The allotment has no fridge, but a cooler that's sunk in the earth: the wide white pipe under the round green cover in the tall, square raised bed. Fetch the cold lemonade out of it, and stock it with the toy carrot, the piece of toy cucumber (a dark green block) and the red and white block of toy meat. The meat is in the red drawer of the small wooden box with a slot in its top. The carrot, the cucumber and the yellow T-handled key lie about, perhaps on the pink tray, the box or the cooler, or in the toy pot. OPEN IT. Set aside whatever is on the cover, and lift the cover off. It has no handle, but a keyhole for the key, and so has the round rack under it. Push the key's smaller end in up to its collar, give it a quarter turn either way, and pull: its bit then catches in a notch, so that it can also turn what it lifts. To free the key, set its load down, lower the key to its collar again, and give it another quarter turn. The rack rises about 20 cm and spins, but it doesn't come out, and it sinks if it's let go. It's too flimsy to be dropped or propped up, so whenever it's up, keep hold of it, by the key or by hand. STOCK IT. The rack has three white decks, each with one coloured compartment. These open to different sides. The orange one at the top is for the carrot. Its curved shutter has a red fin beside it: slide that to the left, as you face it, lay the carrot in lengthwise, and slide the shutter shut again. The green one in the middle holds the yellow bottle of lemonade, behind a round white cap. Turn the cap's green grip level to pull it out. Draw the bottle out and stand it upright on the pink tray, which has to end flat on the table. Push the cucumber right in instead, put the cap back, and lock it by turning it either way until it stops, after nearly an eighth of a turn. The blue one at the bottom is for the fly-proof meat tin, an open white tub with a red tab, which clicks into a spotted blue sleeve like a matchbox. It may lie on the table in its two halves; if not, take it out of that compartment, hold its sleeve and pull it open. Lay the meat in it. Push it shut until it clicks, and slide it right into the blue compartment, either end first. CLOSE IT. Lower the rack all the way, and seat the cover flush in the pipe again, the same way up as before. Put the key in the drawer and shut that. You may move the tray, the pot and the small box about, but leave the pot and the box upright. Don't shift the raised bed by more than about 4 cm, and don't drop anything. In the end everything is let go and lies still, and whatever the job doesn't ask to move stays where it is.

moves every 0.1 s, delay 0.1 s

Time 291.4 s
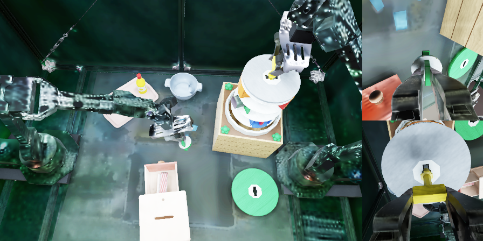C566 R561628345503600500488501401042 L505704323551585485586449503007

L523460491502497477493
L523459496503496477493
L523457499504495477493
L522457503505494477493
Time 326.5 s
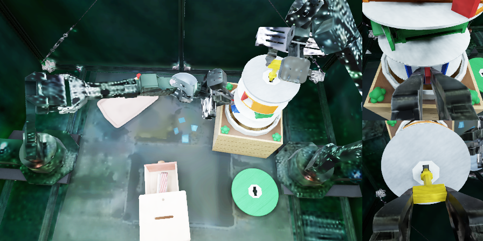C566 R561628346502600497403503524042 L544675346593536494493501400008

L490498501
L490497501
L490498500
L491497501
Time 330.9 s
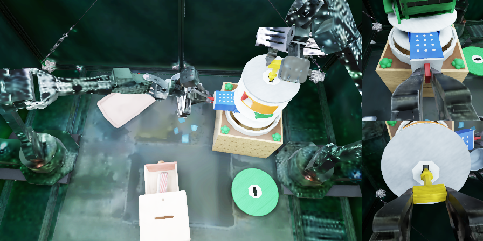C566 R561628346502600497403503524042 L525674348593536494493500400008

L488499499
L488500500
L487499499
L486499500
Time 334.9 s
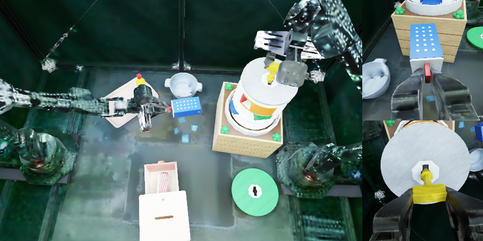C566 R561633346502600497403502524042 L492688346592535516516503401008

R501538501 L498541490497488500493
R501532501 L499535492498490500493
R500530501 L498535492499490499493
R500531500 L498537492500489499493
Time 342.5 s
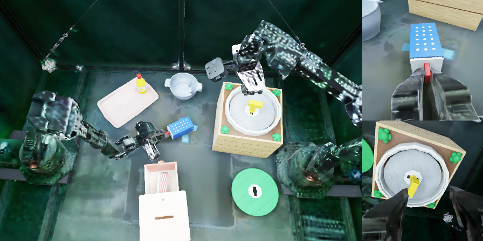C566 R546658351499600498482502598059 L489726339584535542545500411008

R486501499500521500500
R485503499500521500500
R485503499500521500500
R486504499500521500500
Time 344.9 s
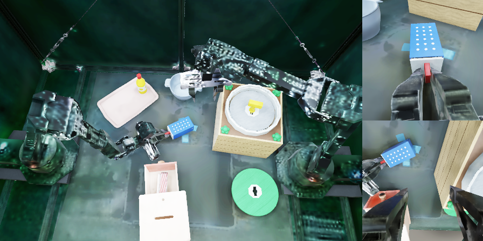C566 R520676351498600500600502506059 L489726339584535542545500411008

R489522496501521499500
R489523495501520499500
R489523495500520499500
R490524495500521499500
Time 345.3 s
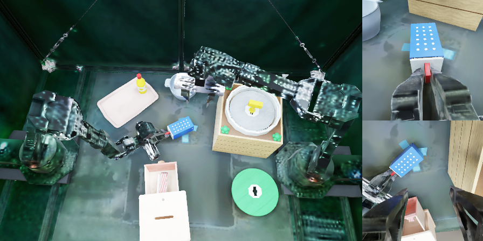C566 R515682350498600501598502479059 L489726339584535542545500411008

R490526495500521499500
R491526494500521499500
R491527494500521499500
R491528494500521499500
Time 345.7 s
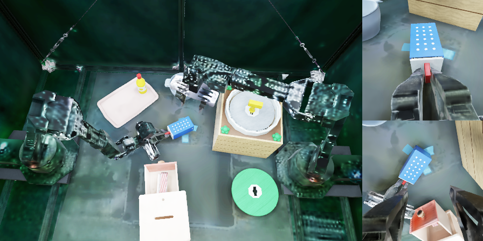C566 R511690349499600501588501452059 L489726339584535542545500411008

R491528494500521499500
R492529494501521498500
R492529494501520498500
R493527494501517499500
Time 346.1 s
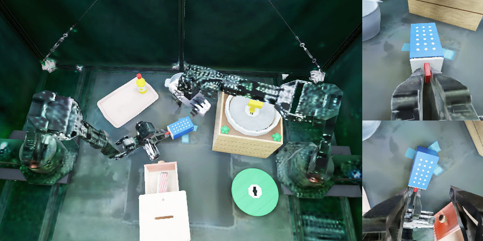C566 R507699349500600501571501430059 L489726339584535542545500411008

R497521495500513499500
R498518496500510499500
R498515496500509499500
R499514496500508499500
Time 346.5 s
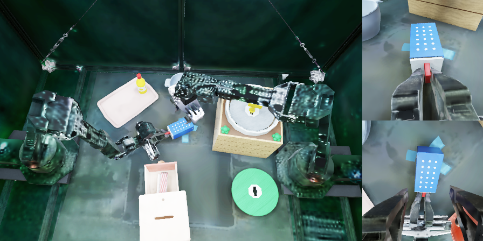C566 R504706348500600501558501418059 L489726339584535542545500411008

R499513495500507499500
R500511495500506499500
R501508495501503498500
R502508496501503498500
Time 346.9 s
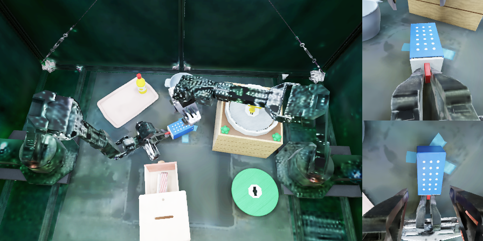C566 R503709348500600501550501413059 L489726339584535542545500411008

R500508495500504499500
R501509496500505499500
R502507496500503499500
R503505496
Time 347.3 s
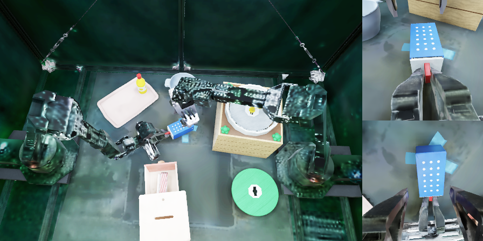C566 R502711348500600501545501411059 L489726339584535542545500411008

R502503496
R502502496
R503502496
R502501496
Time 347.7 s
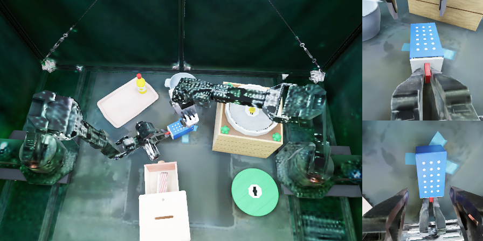C566 R502712348500600501545501411059 L489726339584535542545500411008

R502501497
R502500498
hold
hold
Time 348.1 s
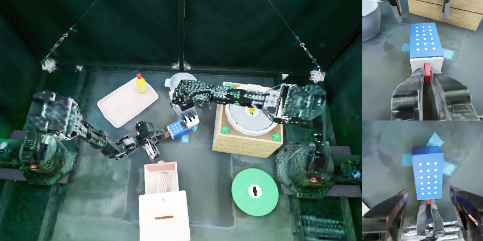C566 R503713347502600501545500411059 L489726339584535542545500411008

R500497501
R500497501
R500498500
R499498500
R499498500
R499497500
hold
R499498501
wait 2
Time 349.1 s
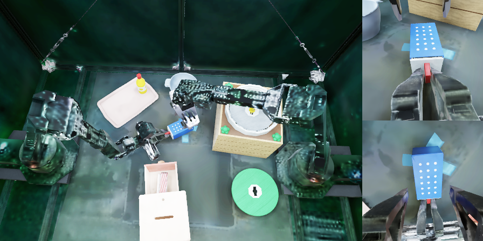C566 R503713347501600501545500411059 L489726339584535542545500411008

R500505500
R500508500
R501517499
R502523499
R502526499
R503529498
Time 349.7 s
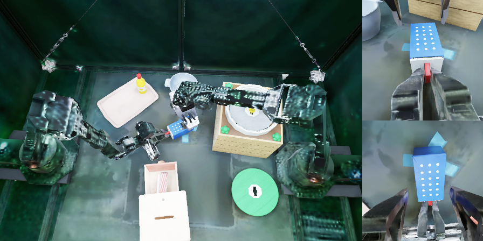C566 R502715347499600502545502411060 L489726339584535542545500411008

R503527498
R503526498
R503522498
R503518498
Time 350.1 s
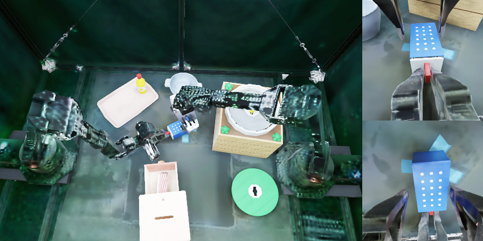C566 R503721347499600502545502411060 L489726339584535542545500411008

R503515498
R503512498499499497500
R503510498
R503509498
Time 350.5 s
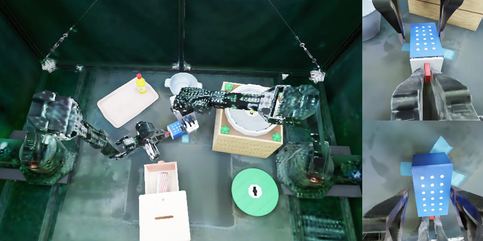C566 R503723347499600502545502411060 L489726339584535542545500411008

R502509498
R502508499
R501507498500499499460
R502504500500500499460
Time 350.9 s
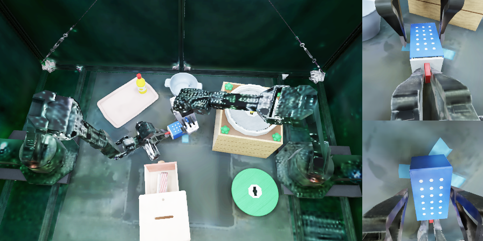C566 R503725347501600501545501411054 L489726339584535542545500411008

R501502500500500499460
R501502500500500500460
R500502500500500500460
hold
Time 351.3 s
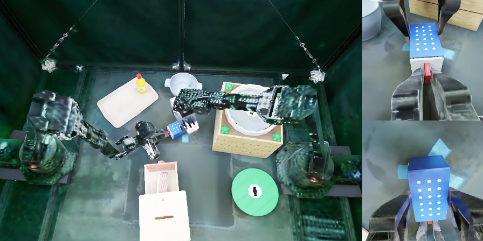C566 R503725346501600501546501411048 L489726339584535543545500411008

hold
R501502500
hold
L499500498
L498500498
L496500496
L493500495
L489500493
R502502501 L488500490
R502502501 L485500490
L484500489
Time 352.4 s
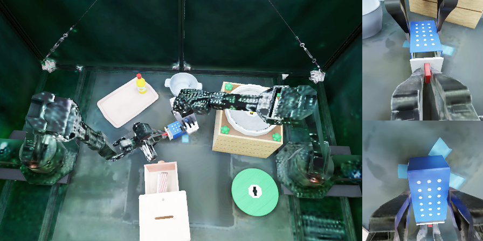C566 R503725346501600502546501411048 L486726338584535543545500411008

R502502500 L483500489
L483500489
R501502502 L483499489
R502502501 L483500489
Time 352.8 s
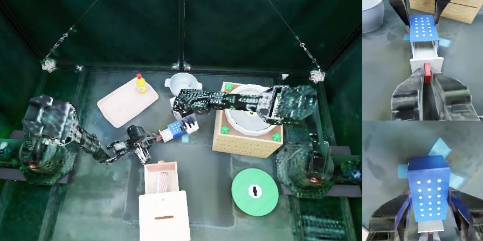C566 R503725346501600502546501411048 L480726335584535543546500411008

R501502501 L483500490
R501502501 L485499491
R501502501 L488499492
R501502501 L490499493
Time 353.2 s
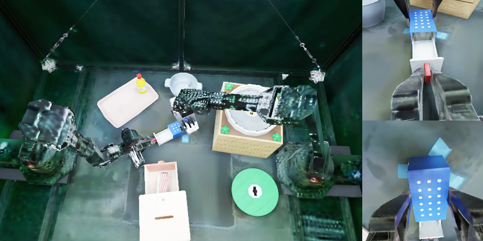C566 R503725346501600502546501411048 L475727332583535542545500411008

R501502502 L490499494
R501502500 L491498494
R502502500 L491499495
R502502501 L493499496
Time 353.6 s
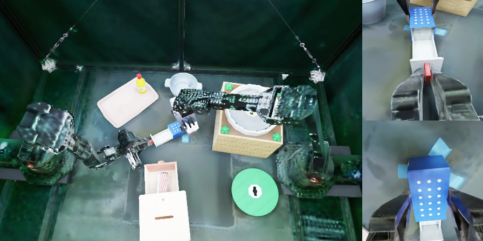C566 R503725346501600502546501411048 L473727331583535542546500411008

L493499496
R502501501 L495498496
R502502501 L497499497
L498498499
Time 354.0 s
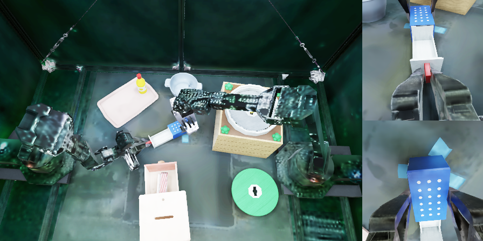C566 R503725346501600502546501411048 L471727330583535542546500411008

L499498499
L499498499
L499498499
R501502500 L499498499
hold
R501502500
R502502500
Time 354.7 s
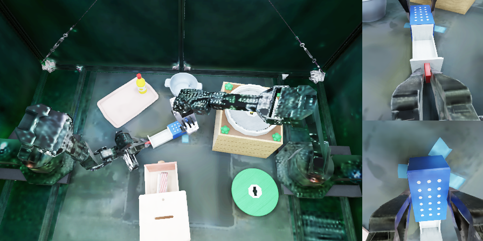C566 R503725346501600502546501411048 L470727329583535542545500411008

R502502501
hold
R501502500
hold
R501501500500500499514
R502502500500500499513
R501501501500500500511
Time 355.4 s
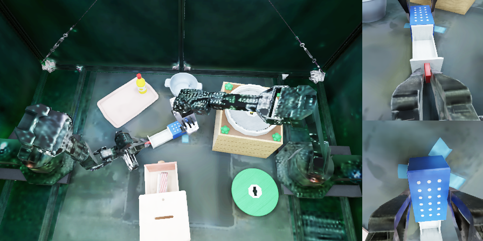C566 R503726346502600501546501411053 L470726329584535542545500411008

R499496501
R498495500
R498495500
R499496499
R499490500
R499484501
R498471498
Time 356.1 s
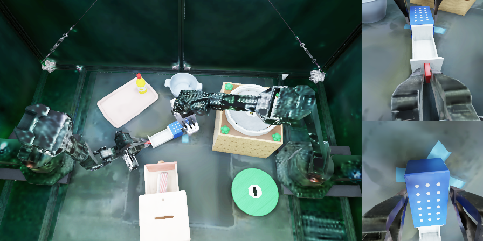C566 R504726346503600501546500411059 L470726329584535542545500411008

R497461498500498501500
R492454491500493502476
R489455484500489502476
R487460473501484503487
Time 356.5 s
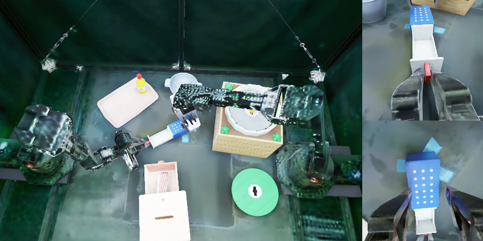C566 R504716345504600500549498413043 L470726329584535542545500411008

R485464465501480503500
R485468464500478503500
R485471465500478502500
R486474465500478502500
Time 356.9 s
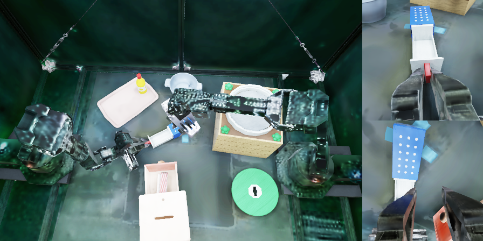C566 R500706334503600500568498427036 L470726329584535542545500411008

R485476464500478503500
R485479464500479503500
R486481464500479503500
R486486464500478502500
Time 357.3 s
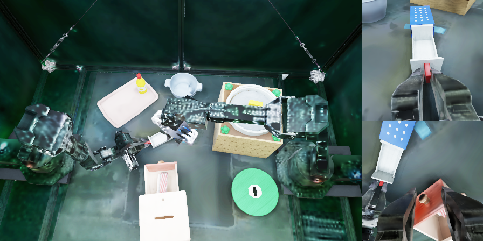C566 R496700322502600500585498447036 L470726329584535542545500411008

R486491463500478502500
R486496464500478501500
R486500464500479501500
R487503465500479501500
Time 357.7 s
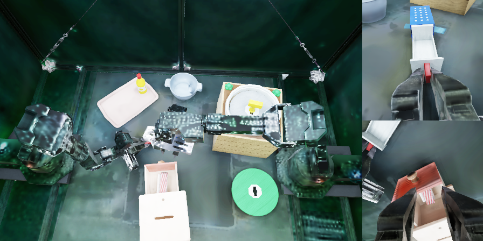C566 R492697310500600500596500472036 L470726329584535542545500411008

R487505467499481501500
R490504475499486501500
R491504479500488501500
R492503483500490501500
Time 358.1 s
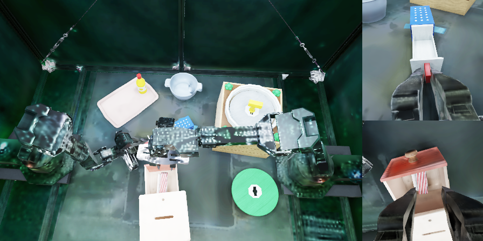C566 R489699300500600499600500492036 L470726329584535542545500411008

R492503483500491501500
R493502486500492501500
R494502488500493501500
R495502491500495501500
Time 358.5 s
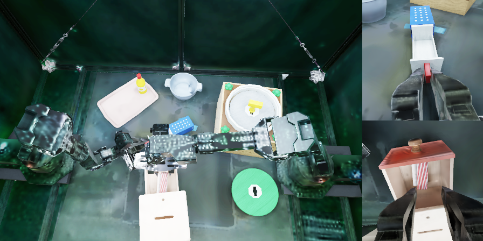C566 R487700296500600499600500503036 L470726329584535542545500411008

R495502491500496501500
R494502490500495501500
R494501489500494501500
R495501491500495501500
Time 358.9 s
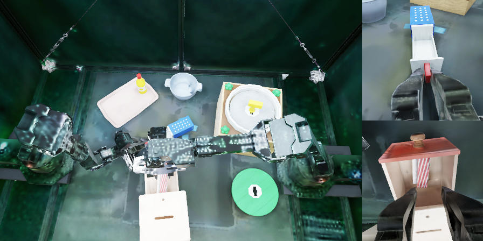C566 R487701294500600499600500507036 L470726329584535542545500411008

R495500493500497502500
R496499495
R497499497
R497499496
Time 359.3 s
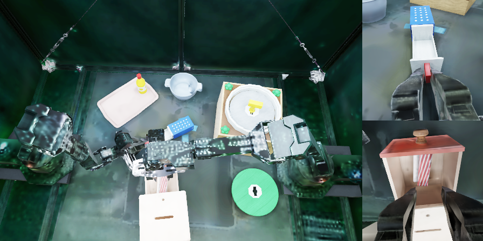C566 R486702293500600499600500509036 L470726329584535542545500411008

R497499497
R497499498
R498500499
hold
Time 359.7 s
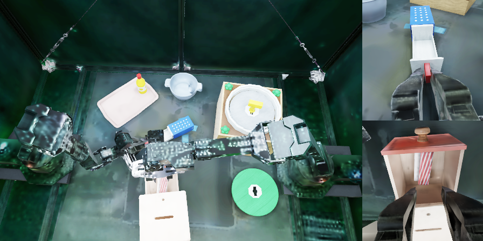C566 R486701292499600499600501510036 L470726329584535542545500411008

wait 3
R500503499500502500500
R499506499501504499500
R499513497501507499500
R498517495501509499500
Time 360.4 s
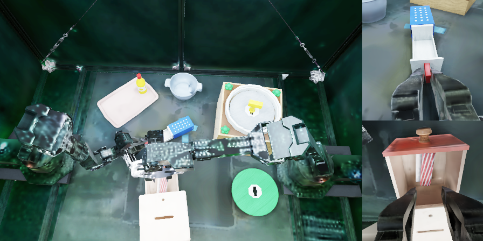C566 R485703292499600499600501508036 L470726329584535542545500411008

R499520497501508499500
R501523498501507499500
R503524499501504499500
R503522500
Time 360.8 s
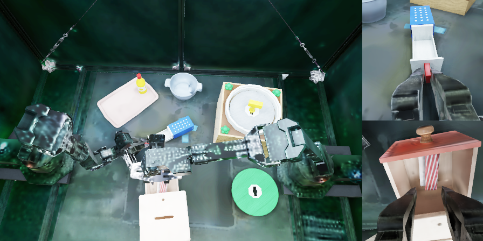C566 R484708291498600501600502499036 L470726329584535542545500411008

R504520500501501498508
R505518500500502498508
R505516500
R505513500
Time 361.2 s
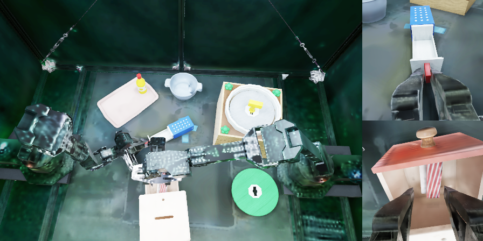C566 R483714291498600501600502498043 L470726329584535542545500411008

R505512500
R504511500
R505512500
R505512500
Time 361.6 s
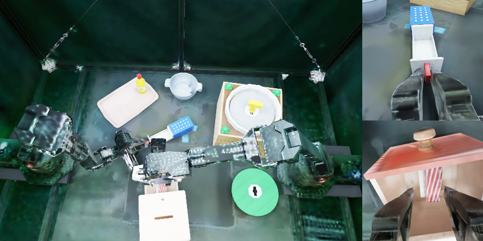C566 R483716291498600501600502498044 L470726329584535542545500411008

R505511500
R505511500
R504510500
R504510500
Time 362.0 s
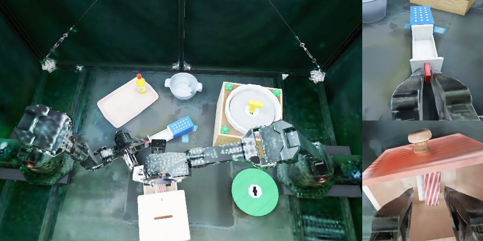C566 R483718291498600501600502498044 L470726329584535542545500411008

R505511500
R505513500
R506513501
R507514501500501497500
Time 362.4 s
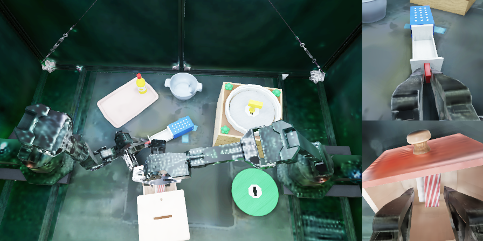C566 R483719291497600501600503498042 L470726329584535542545500411008

R507515501500501497500
R507514501500501497500
R507513501500501496500
R508514501501501496500
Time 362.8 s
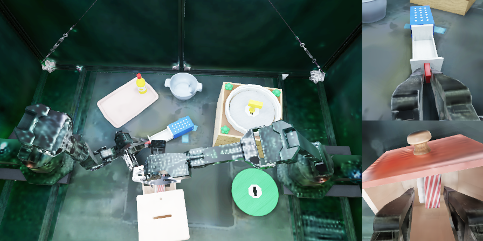C566 R483719291496600501600504498042 L470726329584535542545500411008

R508513501501501496500
R507512501500501496500
R508512500500501496500
R507512500500501496500
R507511501500501497500
R507512501500501497500
R508512500500501496500
R508512501500501496500
R507511500500501496500
R507512500500501496500
R507512500500501497500
R507510501500501497500
R507511501500501496500
R507510501500501497500
R508512501500501496500
R507511501500501496500
R506509501500501497500
R505508501500501497500
R504505500500501497500
R503504500500501496500
R501503500500501497500
